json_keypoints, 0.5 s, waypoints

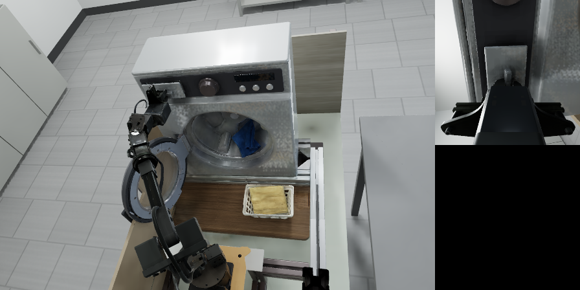R 321 114 427, 98 2 -18, -18 0 -98, 8. Camera -199 -253 927, 57 30 -77, 19 -95 -24
{"arm": {"points": [202.8, 111.1, 449.1, 323.4, 113.8, 441.3, 318.3, 113.7, 413.6]}}

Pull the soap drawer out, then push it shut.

{"arm": {"points": [168.3, 110.6, 450.7, 288.2, 112.7, 439.2, 284.6, 112.5, 419.6]}}
